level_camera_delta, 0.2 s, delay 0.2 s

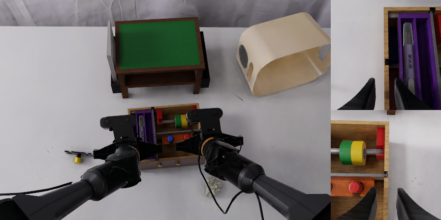R 102 882 366, -6 82 57, 100 0 9, 22. L -93 884 346, -5 83 56, 100 0 9, 21. Camera 972, 0 89 45, 100 0 0

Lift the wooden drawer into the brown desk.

R500511499500500500501 L501509501501500500494
